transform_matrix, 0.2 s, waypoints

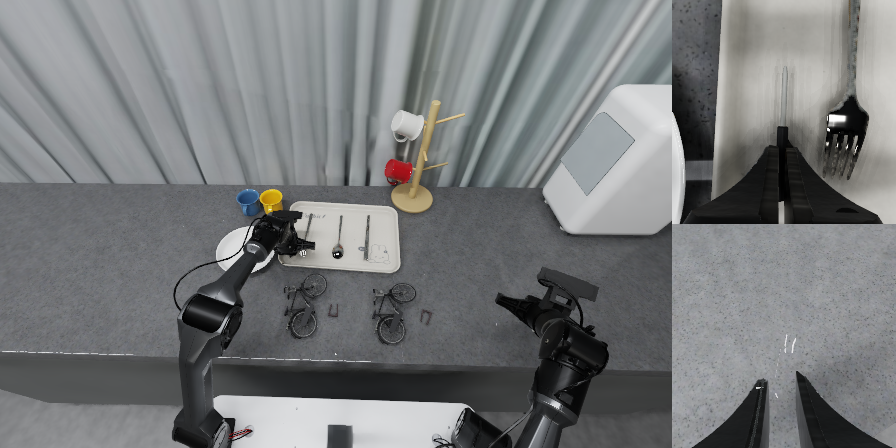R 213 -407 196, 65 -33 -69, -46 -89 0, 14. L 473 156 21, 35 -2 -94, -5 -100 1, 6. Camera -82 6 804, 65 1 -76, 1 -100 0
right matrix: 0.608 -0.459 0.648 0.213 -0.317 -0.888 -0.333 -0.407 0.728 -0.003 -0.685 0.196; gripper: 0.014
left matrix: 0.936 -0.052 0.349 0.473 -0.047 -0.999 -0.023 0.156 0.349 0.005 -0.937 0.021; gripper: 0.006

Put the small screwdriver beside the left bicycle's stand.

right matrix: 0.607 -0.458 0.649 0.213 -0.315 -0.889 -0.332 -0.407 0.729 -0.003 -0.684 0.196
left matrix: 0.927 -0.051 0.370 0.459 -0.041 -0.999 -0.035 0.129 0.372 0.017 -0.928 0.070; gripper: 0.000
